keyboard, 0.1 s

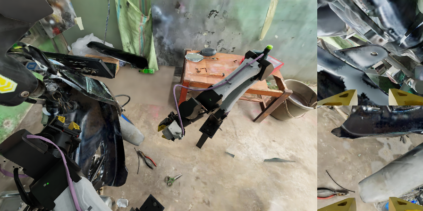R 15 601 284, -78 58 -22, -58 -54 60, 26. L -299 426 236, -27 37 89, -64 -76 12, 25. Camera 1151, 0 81 58, 100 0 0

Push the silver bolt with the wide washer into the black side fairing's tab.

R> d3 f11 k1 l1 L> d1 r1 s2 x1
